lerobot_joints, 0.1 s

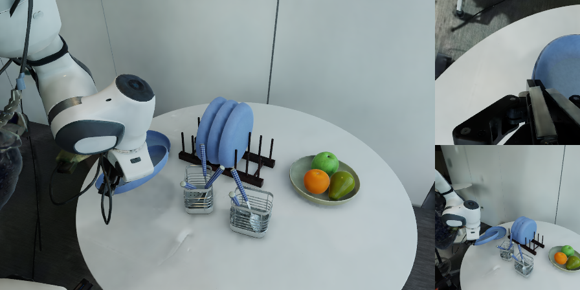R joints 28 14 -3 -143 64 156 40, 428 230 139, 3 42 -91, 96 25 14, 4. Camera 10 -251 710, 73 33 -60, 41 -91 0
{"j1.pos": 28.2, "j2.pos": 13.9, "j3.pos": -2.8, "j4.pos": -142.7, "j5.pos": 63.7, "j6.pos": 156.3, "j7.pos": 39.7, "grip.pos": 5}

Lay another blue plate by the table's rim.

{"j1.pos": 22.2, "j2.pos": 17.7, "j3.pos": 0.6, "j4.pos": -141.2, "j5.pos": 84.8, "j6.pos": 150.6, "j7.pos": 17.1, "grip.pos": 0}
